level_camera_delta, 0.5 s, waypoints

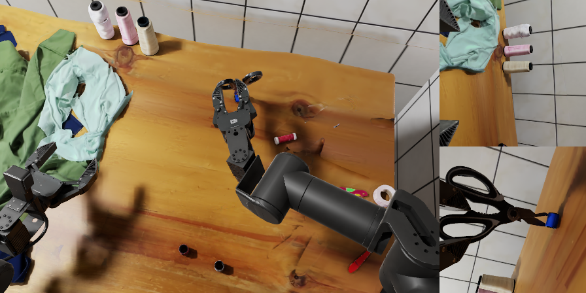R 18 782 518, -11 24 97, -95 25 -17, 40. L -341 825 375, 35 26 90, 93 3 -37, 108. Camera 949, 0 91 42, 100 0 0

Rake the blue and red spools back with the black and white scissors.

R500505498499500499485 L500500500
